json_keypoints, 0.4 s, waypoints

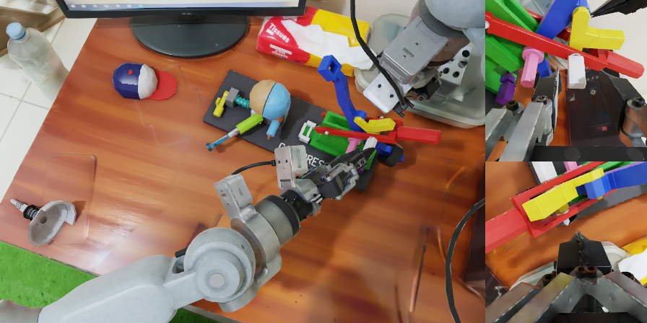R 606 -111 177, 0 1 -100, 44 90 0, 0. L 526 -99 152, 82 -52 -25, -6 -50 86, 34. Camera 240 4 842, 29 10 -95, 32 -95 0
{"right": {"points": [606.6, -111.3, 297.0, 601.7, -119.6, 176.9, 610.5, -101.6, 177.0]}, "left": {"points": [427.3, -37.1, 181.8, 524.1, -112.9, 175.7, 527.1, -85.8, 128.8]}}

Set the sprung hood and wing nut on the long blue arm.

{"right": {"points": [606.4, -111.2, 297.1, 601.5, -119.5, 177.1, 610.3, -101.6, 177.2]}, "left": {"points": [403.6, -22.0, 207.4, 500.5, -97.7, 202.1, 503.7, -70.4, 154.5]}}
